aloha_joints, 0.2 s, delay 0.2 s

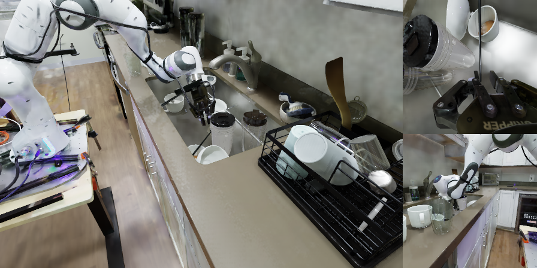R joints -3 40 -6 -95 -50 126 -6, 654 -230 -77, -5 -66 -75, -58 63 -52, 30. Camera 298 -952 499, 33 71 -62, 91 -42 0
[-0.057, 0.698, -0.097, -1.657, -0.876, 2.196, -0.105, 0.34]

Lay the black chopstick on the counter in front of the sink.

[-0.074, 0.728, -0.104, -1.647, -0.887, 2.218, -0.099, 0.34]
